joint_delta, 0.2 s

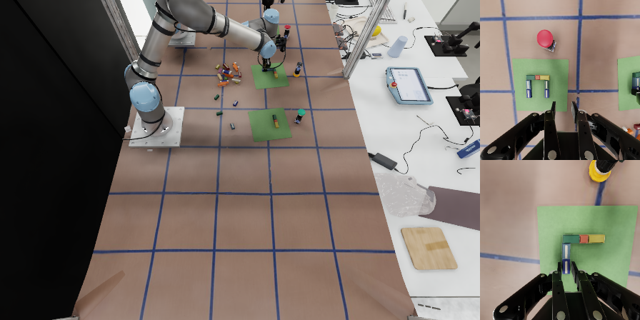R joints 115 -53 88 -125 -91 17, 556 39 21, 0 0 -100, 15 -99 0, 24. L joints -84 -105 -104 -61 90 7, 560 298 133, 0 0 -100, -2 -100 0, 35. Camera 416 -1107 1033, 0 47 -88, 100 1 0

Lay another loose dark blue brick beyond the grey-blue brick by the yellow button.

R500478508511497480503 L500500500500500500499
